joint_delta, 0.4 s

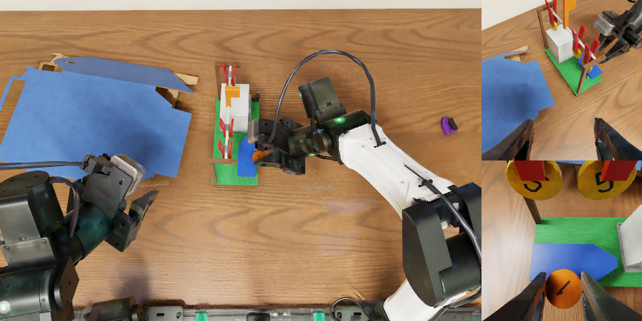R joints 22 105 69 -32 -41 -59, 330 -5 96, 0 71 -70, 100 -3 -2, 29. L joints 8 44 60 -62 32 31, 214 195 277, 66 -42 -62, -55 -83 -2, 50. Camera 53 36 883, 32 0 -95, 0 -100 0

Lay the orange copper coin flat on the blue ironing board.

R518508501536509532494 L505490482499516506499
